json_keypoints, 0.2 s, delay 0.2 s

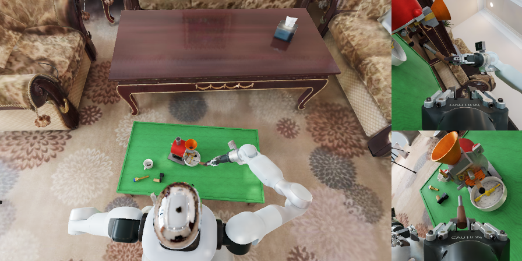R 434 -85 357, -6 78 -62, 66 -44 -62, 21. L 285 -14 357, 60 -79 9, -49 -27 83, 25. Camera -85 -34 1651, 51 2 -86, 8 -100 2
{"right": {"points": [441.1, -178.9, 431.1, 420.3, -76.1, 369.3, 447.2, -94.1, 344.0]}, "left": {"points": [212.9, 81.6, 346.3, 274.1, -19.8, 375.9, 296.0, -7.5, 338.7]}}

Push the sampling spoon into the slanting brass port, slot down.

{"right": {"points": [472.4, -162.1, 448.1, 455.5, -65.8, 377.8, 467.6, -75.2, 364.9]}, "left": {"points": [213.8, 81.9, 345.5, 275.0, -19.6, 375.0, 297.1, -7.0, 337.4]}}
